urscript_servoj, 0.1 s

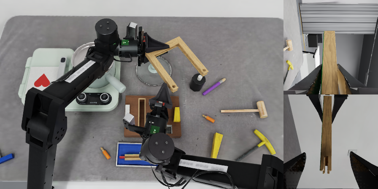R joints 66 90 45 60 77 -105, 300 -66 263, 97 -23 -1, 1 2 100, 62. L joints -24 127 102 25 67 -88, 459 -74 259, 1 -100 0, 1 0 100, 18. Camera 8 12 849, 44 -2 -90, 1 -100 3
servoj([1.1543, 1.5706, 0.7823, 1.0492, 1.3488, -1.8309]) # right
rq_move(72) # right
servoj([-0.4243, 2.2184, 1.7773, 0.4353, 1.1624, -1.5389]) # left
rq_move(202) # left

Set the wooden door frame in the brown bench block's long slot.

servoj([1.1266, 1.5679, 0.7955, 0.9937, 1.3222, -1.7829]) # right
rq_move(136) # right
rq_move(255) # left
